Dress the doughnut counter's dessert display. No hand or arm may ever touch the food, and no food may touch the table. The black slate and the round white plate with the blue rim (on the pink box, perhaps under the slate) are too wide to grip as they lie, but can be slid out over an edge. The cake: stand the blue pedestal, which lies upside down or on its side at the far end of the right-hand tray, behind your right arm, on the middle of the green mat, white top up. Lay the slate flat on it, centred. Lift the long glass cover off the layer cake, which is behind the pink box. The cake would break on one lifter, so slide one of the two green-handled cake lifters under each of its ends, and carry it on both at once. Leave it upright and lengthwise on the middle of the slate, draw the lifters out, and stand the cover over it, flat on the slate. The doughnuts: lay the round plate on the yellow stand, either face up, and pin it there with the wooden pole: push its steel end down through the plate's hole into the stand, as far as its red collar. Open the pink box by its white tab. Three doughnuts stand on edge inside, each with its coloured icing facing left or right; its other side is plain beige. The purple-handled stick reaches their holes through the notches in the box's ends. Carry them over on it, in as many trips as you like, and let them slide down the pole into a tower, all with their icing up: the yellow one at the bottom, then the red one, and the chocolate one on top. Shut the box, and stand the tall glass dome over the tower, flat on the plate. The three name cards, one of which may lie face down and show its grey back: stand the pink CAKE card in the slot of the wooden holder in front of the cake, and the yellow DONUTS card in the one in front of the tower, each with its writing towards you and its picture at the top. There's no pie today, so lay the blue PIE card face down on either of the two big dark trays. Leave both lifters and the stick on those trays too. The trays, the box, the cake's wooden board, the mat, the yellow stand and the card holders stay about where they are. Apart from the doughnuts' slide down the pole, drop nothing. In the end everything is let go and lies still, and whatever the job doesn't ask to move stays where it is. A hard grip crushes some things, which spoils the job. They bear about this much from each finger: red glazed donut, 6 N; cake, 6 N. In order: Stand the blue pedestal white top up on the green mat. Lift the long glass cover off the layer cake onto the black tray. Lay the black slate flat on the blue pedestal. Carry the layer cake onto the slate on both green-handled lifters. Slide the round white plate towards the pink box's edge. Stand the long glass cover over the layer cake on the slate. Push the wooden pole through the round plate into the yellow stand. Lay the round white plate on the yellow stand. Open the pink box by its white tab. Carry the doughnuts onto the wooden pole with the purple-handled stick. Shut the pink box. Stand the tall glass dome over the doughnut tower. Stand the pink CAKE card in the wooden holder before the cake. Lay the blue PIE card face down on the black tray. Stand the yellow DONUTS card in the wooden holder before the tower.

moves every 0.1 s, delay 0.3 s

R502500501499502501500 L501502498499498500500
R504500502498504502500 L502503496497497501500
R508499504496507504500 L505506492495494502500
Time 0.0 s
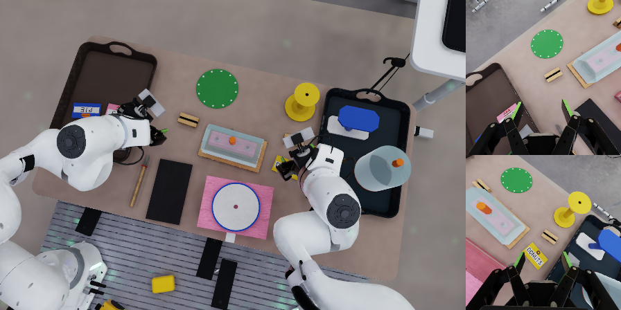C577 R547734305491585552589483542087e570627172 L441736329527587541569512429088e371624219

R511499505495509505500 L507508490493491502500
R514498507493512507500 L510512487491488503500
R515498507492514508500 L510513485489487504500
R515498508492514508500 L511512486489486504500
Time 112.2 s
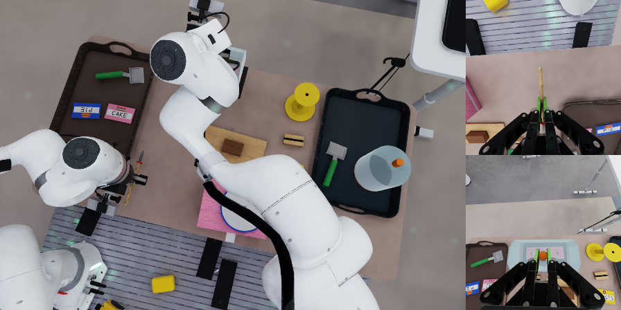C577 R484700370514582555597500476021e540660234 L423747285499600499403500525007e337631219

R502513500
R501510500
R501508499
R500508499
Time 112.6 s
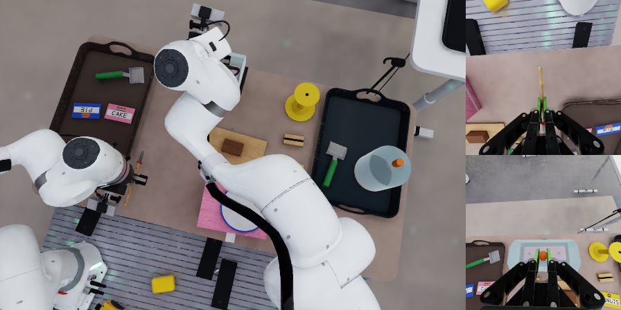C577 R484706370514582555597500476021e541660233 L423747285499600499403500525007e337631219

R501507500
R500506500
R500507500
R500506500
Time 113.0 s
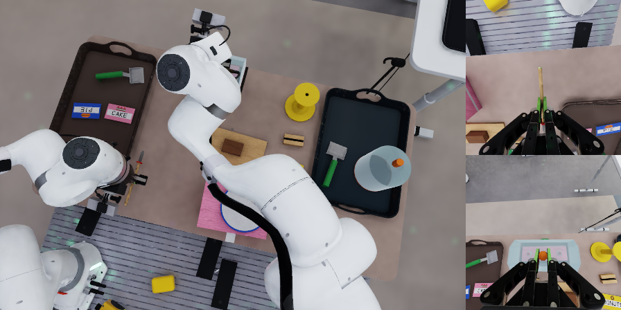C577 R485711370514582555597500476021e542659233 L423747285499600499403500525007e337631219

R501504501
R500502501
hold
hold
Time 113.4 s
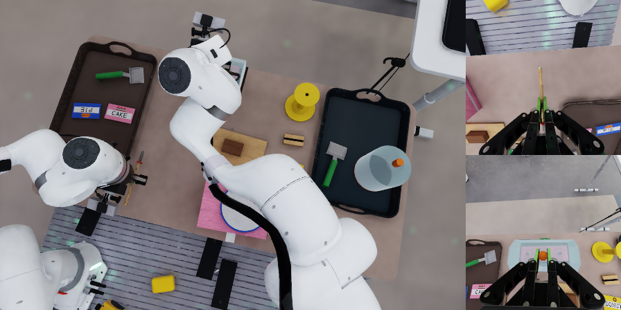C577 R485713370514582555597500476021e542659233 L423747285499600499403500525007e337631219

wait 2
R500501500500500501524
R500501500500500501524
R500501499500499501524
R501501498500500500515
R500494496500500500506
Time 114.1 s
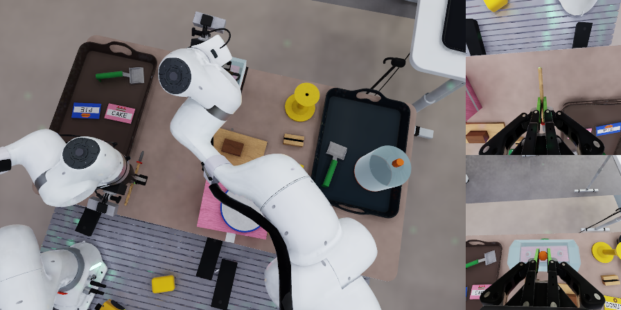C577 R485713370513582555597500476025e542659233 L423747285499600499403500525007e337631219

R499488494
R497475489
R496466485
R497461484
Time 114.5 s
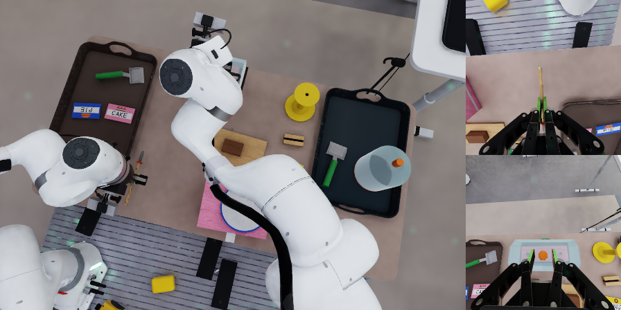C577 R485712369513582556597501476045e542658232 L423747285499600499403500525007e337631219

R497462485
R498474490
R499484494
R500495498
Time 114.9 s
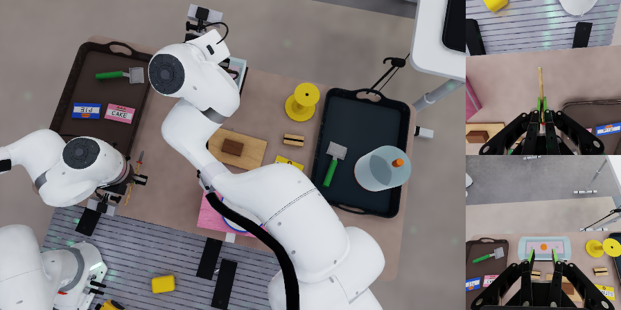C577 R483697364513582556597501476045e542654228 L423747285499600499403500525007e337631219

hold
hold
hold
R499501498499500501500e500499500
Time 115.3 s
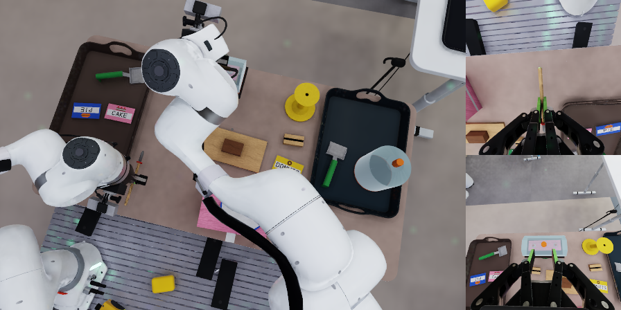C577 R483691362513582556597501476045e542652227 L423747285499600499403500525007e337631219

R498503493498503503500e502497497
R497505485497506506500e504492493
R495507476496509509500e508487489
R495509469495511512500e510483485
R495511463493514513500e512482482
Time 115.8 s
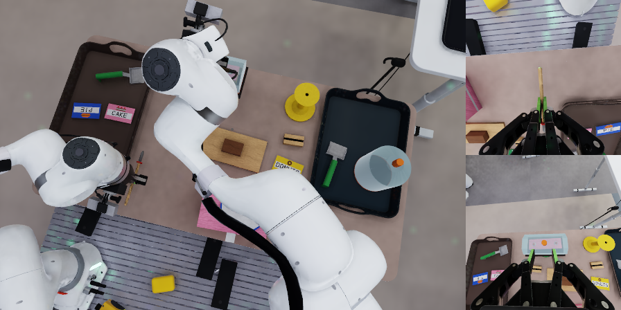C577 R482692360512584554596503473045e543651226 L423747285499600499403500525007e337631219

R494514457492517514500e512481480
R493515451491519514500e512480477
R494516445491520513500e514479473
R496516441490522512500e514479470
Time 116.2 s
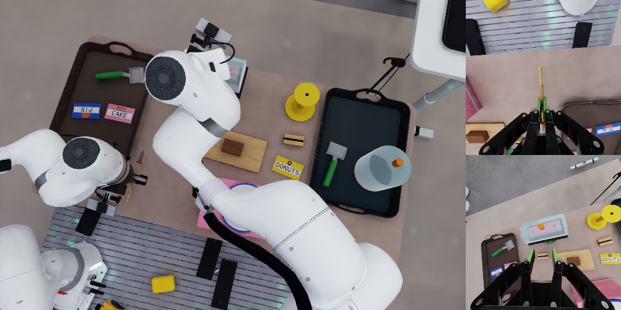C577 R480695348507589546589515458045e546646221 L423747285499600499403500525007e337631219

R498518438490524511500e514481469
R500519437490524510500e514483467
R502521436490525508500e513484466
R504521438490525507500e511487466
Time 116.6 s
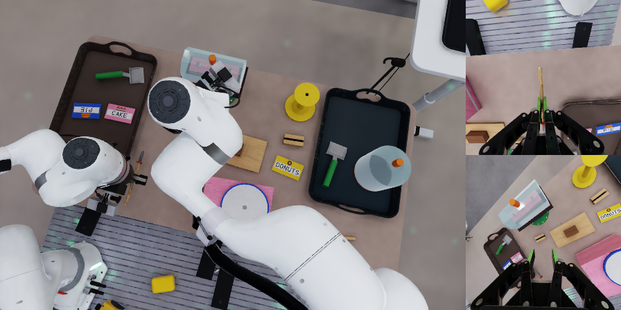C577 R477703322501596529564522426045e551637209 L423747285499600499403500525007e337631219

R506522441491524505500e510489468
R509522445492524503500e509491469
R510521449493523502500e508493471
R511520456493520501500e505495473
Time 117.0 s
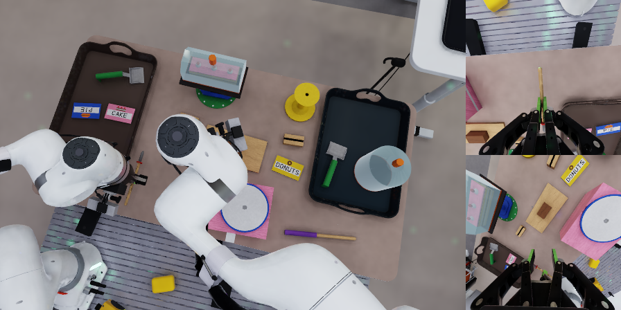C577 R478711295498599514529514405045e556631196 L423747285499600499403500525007e337631219

R511517463495518500500e503497476
R509514471496515499500e502498481
R506510479497511500500e502499486
R504506489498506500500e502499492
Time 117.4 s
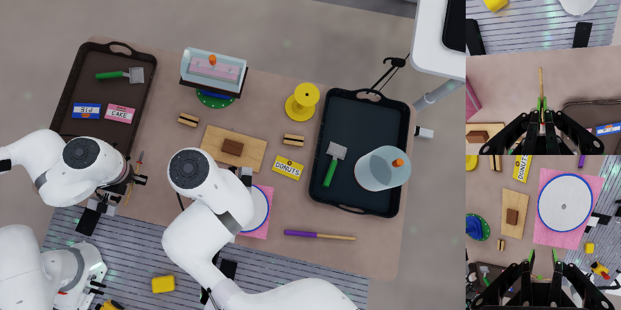C577 R482719276499600504500504400045e559628185 L423747285499600499403500525007e337631219

R503502497e501500497
hold
hold
hold
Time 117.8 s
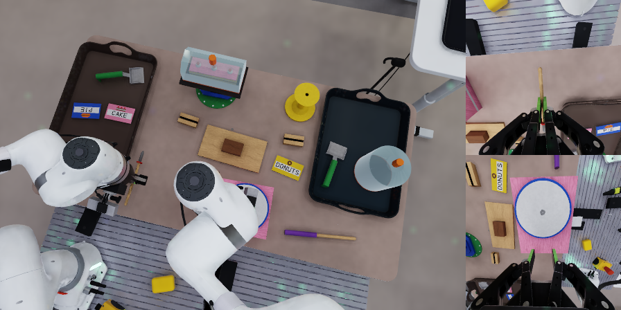C577 R485724267500600499484499401045e560628179 L423747285499600499403500525007e337631219

hold
R501503501
R501505501
R501511501501500500505
R500515501500500500505
R500518501500500501505
R500517502
R501513501
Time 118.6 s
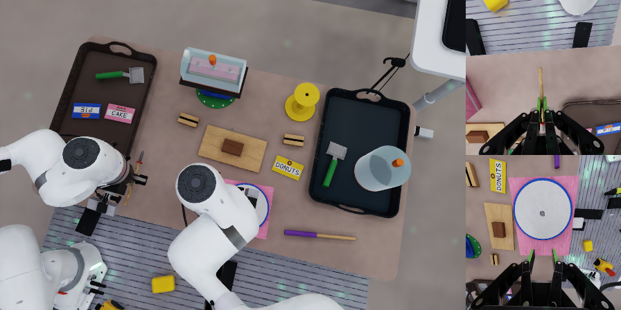C577 R486727267501600500484500401047e560628180 L423747285499600499403500525007e337631219

R500510501
R499505502
R499504502
R500502501
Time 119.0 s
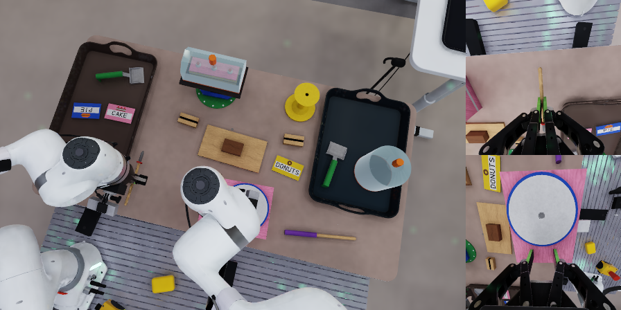C577 R487732267500600500483500401050e560628181 L423747285499600499403500525007e337631219

R502501500
R504501500
R507500500
R509500499
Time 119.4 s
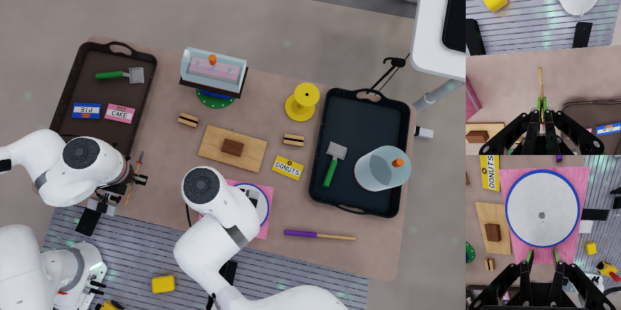C577 R487734267500600500483500401050e560628181 L423747285499600499403500525007e337631219

R510500498
R510500498
R511500498
R511500499
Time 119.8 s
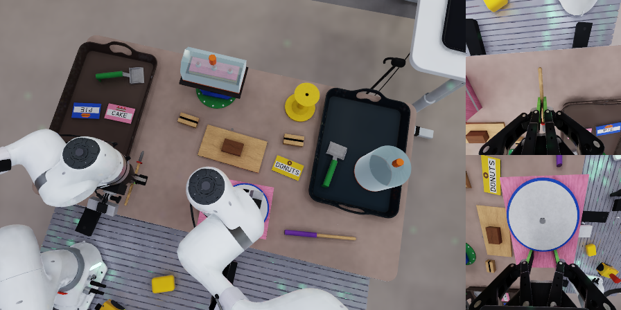C577 R490734267500600500483500401050e560628180 L423747285499600499403500525007e337631219

R511500499
R510500498
R510500498
R509500498
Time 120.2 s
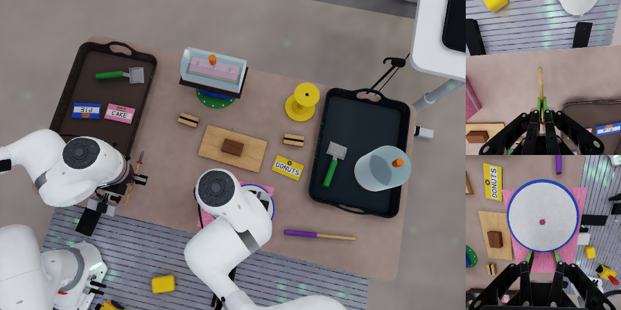C577 R494734266500600500483500401050e561628176 L423747285499600499403500525007e337631219

R508501499
R506501499
R504500500
R500498500
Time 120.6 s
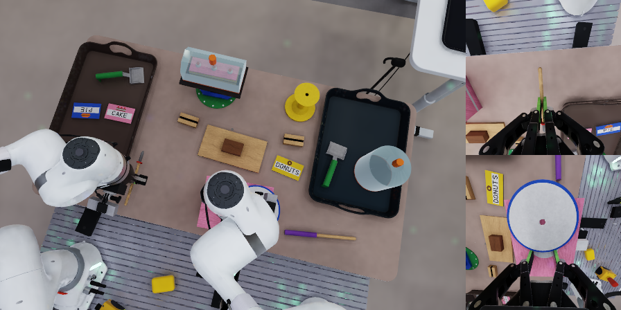C577 R498734265500600500483500401050e562627174 L423747285499600499403500525007e337631219

R498496501
R495491501
R493486501
R489479501
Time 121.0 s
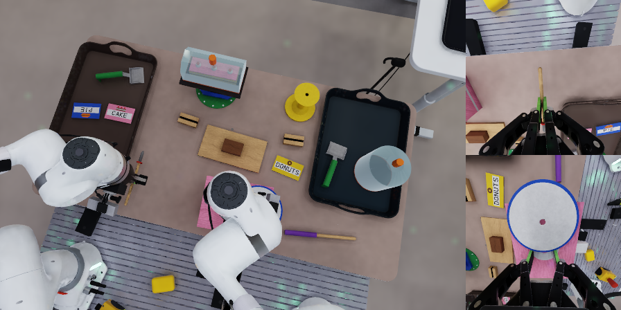C577 R499734265500600500484500401050e563627173 L423747285499600499403500525007e337631219

R488474501
R489472501
R491473501
R493481501
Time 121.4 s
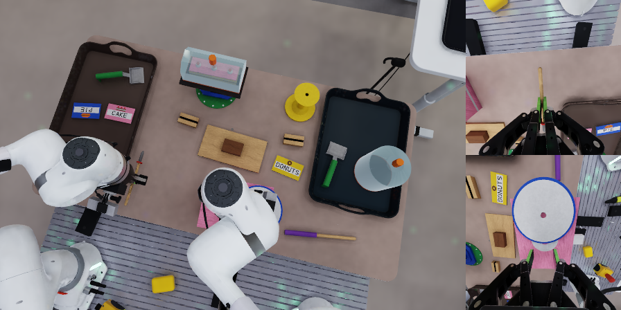C577 R496727266499600500484500401050e563627172 L423747285499600499403500525007e337631219

R495488501
R498496501
hold
hold
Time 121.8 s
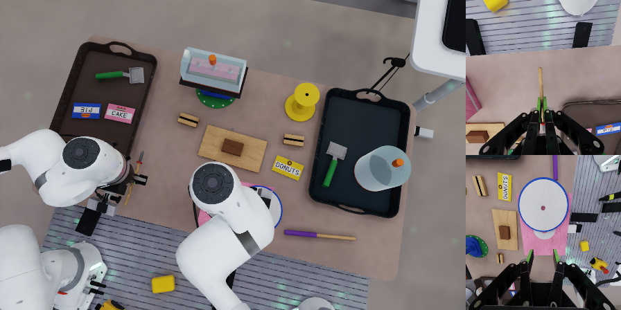C577 R492717266499600500484500401050e563628172 L423747285499600499403500525007e337631219

hold
hold
hold
hold
hold
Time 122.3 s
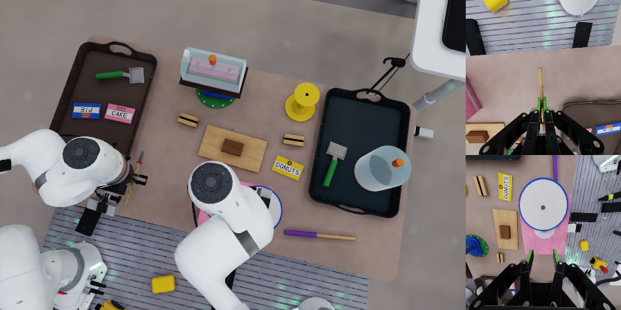C577 R492716266499600500484500401050e563628172 L423747285499600499403500525007e337631219

hold
R504497500498502501500
R507493499497503502500
R515483499494505504500
R522477497492507506500
R528475496490509508500
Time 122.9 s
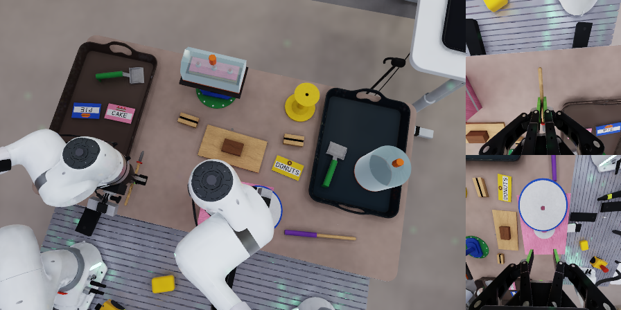C577 R493716266499600498482498402050e563627172 L423747285499600499403500525007e337631219

R528478495489510509500
R526486494488510510500
R524491494488510510500
R522497494489510510495
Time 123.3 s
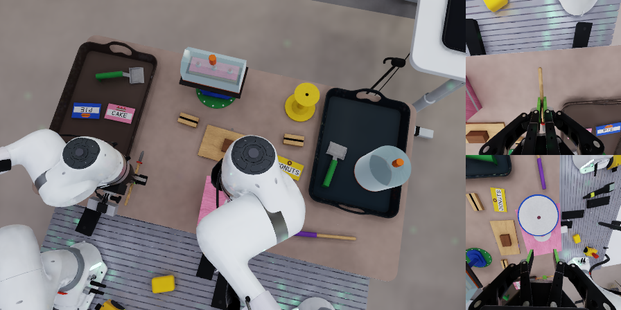C577 R501708266491599489472487405050e565627171 L423747285499600499403500525007e337631219

R520499493490510511495
R518499491490511511500
R518499491490511511500
R514498492491510512500
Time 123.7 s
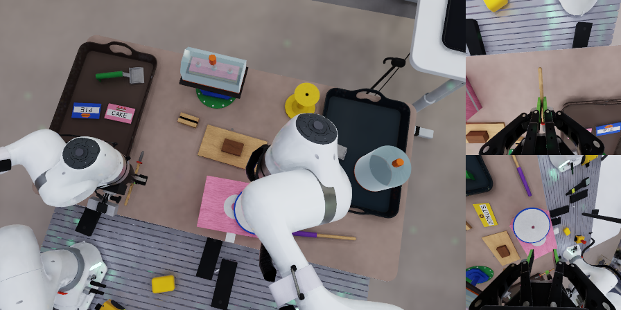C577 R513704264473592473459463416047e567627170 L423747285499600499403500525007e337631219

R513499492491510512500
R512499492491511512500
R511498492492511513500
R510498493492511513500
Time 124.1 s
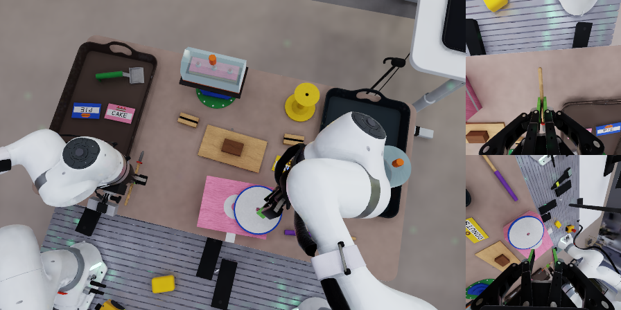C577 R520704261454582465454444431045e570627170 L423747285499600499403500525007e337631219

R510499492492511513500
R508499494493511513495
R508498494493511513495
R508498495493511512500
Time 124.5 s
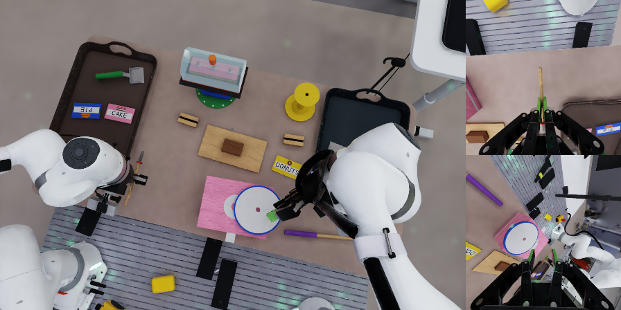C577 R525703258435567464455428447045e572627169 L423747285499600499403500525007e337631219

R507498496493512512500
R506498497494512513500
R507498497494512513500
R508498499494513512500
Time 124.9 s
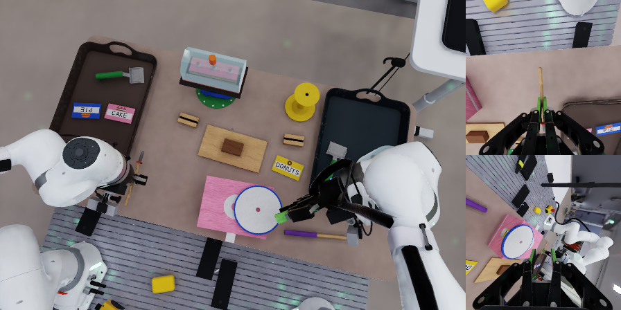C577 R529703257420552469461416462040e573627168 L423747285499600499403500525007e337631219

R507498499494513512500
R507499499495513512500
R507502500495512512500
R507509501496511510500
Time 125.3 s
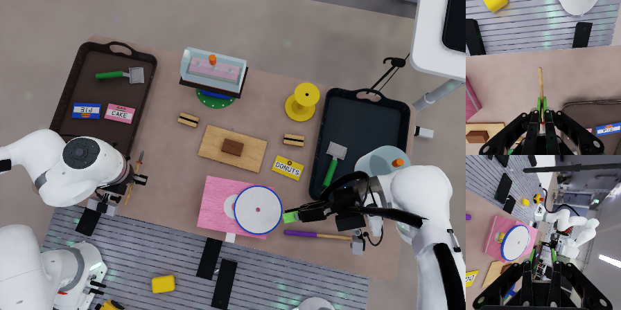C577 R533702256407532482472406479040e574628166 L423747285499600499403500525007e337631219

R506515501497509508500
R505524502498508507495
R505528503498507506495
R505532503498507505500
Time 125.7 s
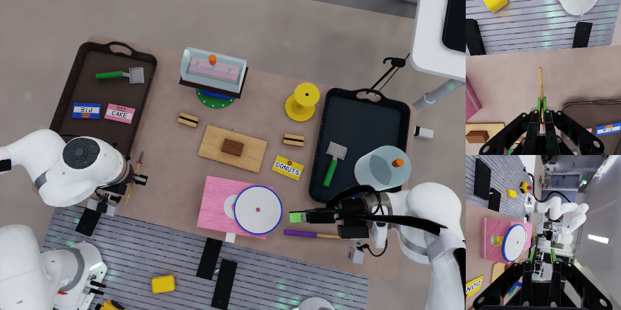C577 R535704256402517495483402490040e575628165 L423747285499600499403500525007e337631219

R505531503498507505500
R502518501500504503500
R502516501500503503500
R503515503499504503500
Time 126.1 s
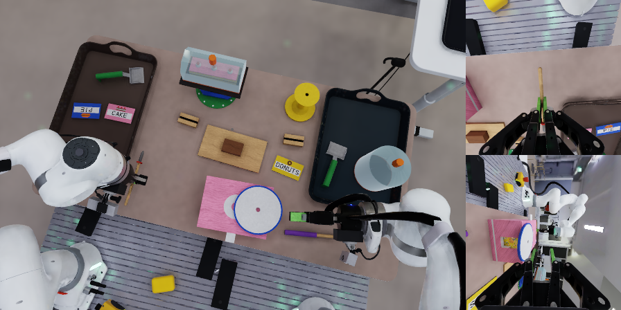C577 R538717257401508506491400496035e577627175 L423747285499600499403500525007e337631219

R504520502499505503500
R501512500500503502500
R501506501500502502500
R502507501
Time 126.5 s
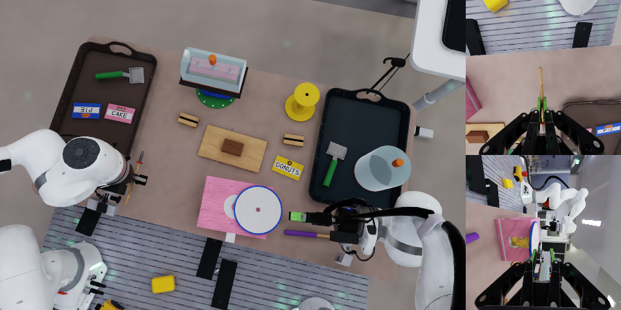C577 R539725258401504511495400498035e579628183 L423747285499600499403500525007e337631219

R502511501500502502500
R501508501500502502500
R501506501
R501504501500502500500
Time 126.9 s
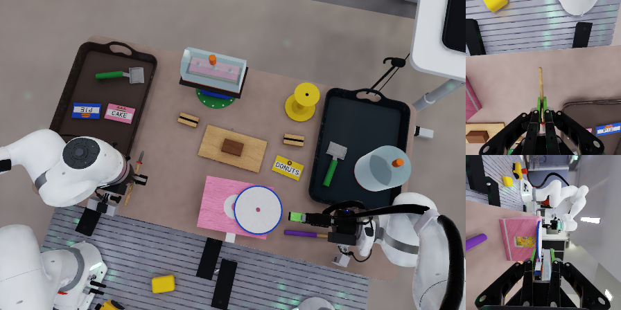C577 R540729258401502513498400499035e580629189 L423747285499600499403500525007e337631219

R501504501500502501500
R501506501
R502507500500502501500
R501503501
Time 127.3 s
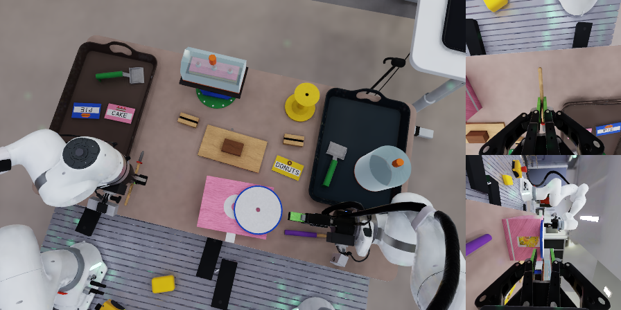C577 R540731258401501515499400500035e581630193 L423747285499600499403500525007e337631219

hold
hold
hold
hold
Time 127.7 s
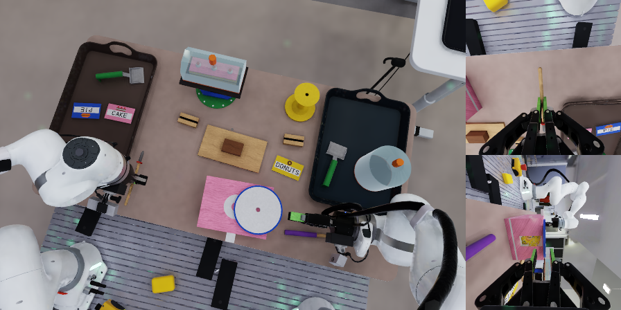C577 R540733258401500516500400500035e581630195 L423747285499600499403500525007e337631219

hold
hold
hold
hold
R497500501
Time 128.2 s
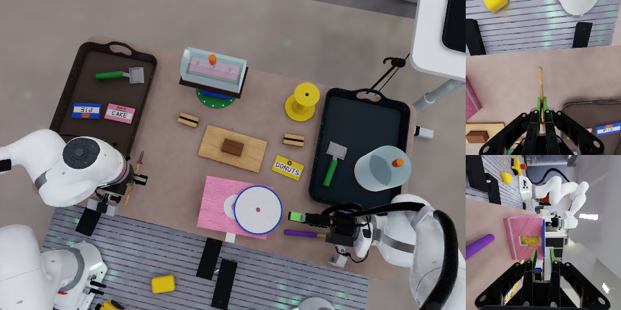C577 R540733258401500517500400500035e581630195 L423747285499600499403500525007e337631219

R494500501
R488500502
R484501503
R481501503
R481500503
